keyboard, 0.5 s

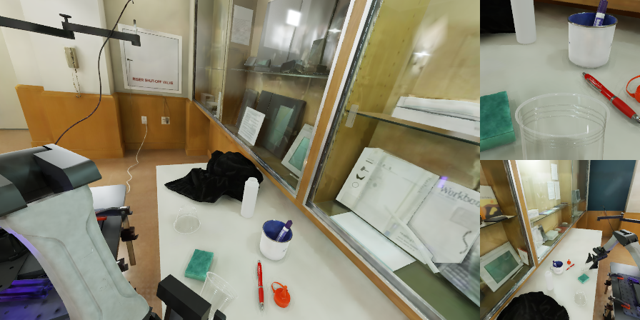R -12 494 247, 48 26 84, 87 -2 -49, 74. Camera 527, 5 41 91, 99 -13 0

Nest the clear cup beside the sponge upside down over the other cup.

-
